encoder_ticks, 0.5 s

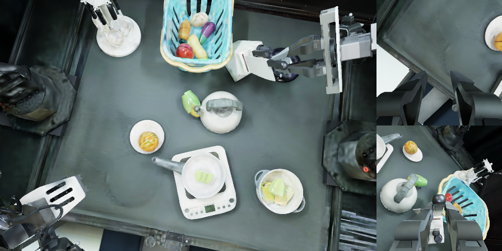R joints -47 -28 42 57 50 56, 127 -144 255, -7 82 -57, 67 46 58, 14. L joints -45 -4 14 0 84 4, -210 247 185, 7 5 -100, 65 -76 1, 32. Camera -114 1 719, 17 3 -99, 18 -98 0
1512,1731,2521,2696,2618,2689,14,1540,2006,2206,2051,2999,2094,32

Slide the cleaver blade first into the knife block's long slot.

1491,1792,2526,2731,2610,2659,0,1540,2006,2206,2051,2999,2094,32
